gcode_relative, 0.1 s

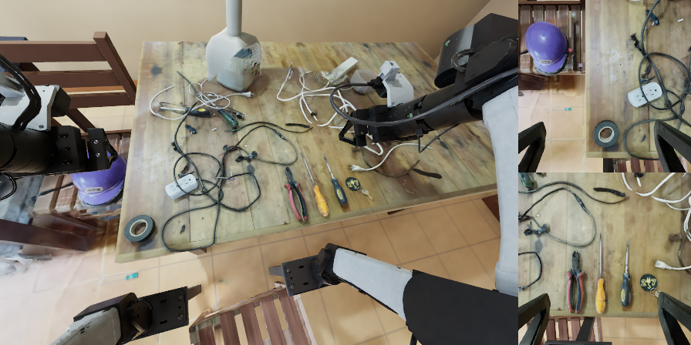R 261 -319 263, 44 4 -90, 2 -100 -4, 96. L 289 248 243, 46 0 -89, 0 -100 0, 98. Camera 49 1 566, 43 -19 -88, -21 -97 11

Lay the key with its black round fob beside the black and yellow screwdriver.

T1 G91 G1 X0.2 Y-0.4 Z0.2 A0.1 B0.1 C-0.1 S98.2
T2 G91 G1 X0.0 Y0.0 Z0.0 A0.0 B0.0 C0.0 S98.2
